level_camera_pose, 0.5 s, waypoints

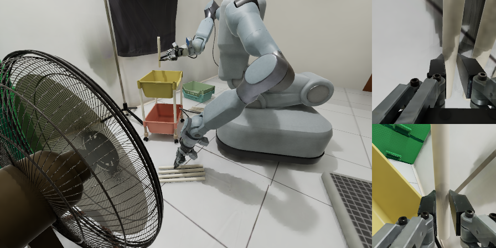R -179 166 1202, -91 27 -30, -41 -58 71, 15. L -58 643 653, -38 92 9, 8 13 -99, 15. Camera 657, 0 50 87, 100 0 0
R455541550409527470459442571015 L485661413462592509508513401015

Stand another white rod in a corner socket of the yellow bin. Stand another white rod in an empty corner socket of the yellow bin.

R444543540402514484479451584000 L485661413462592509508513401004
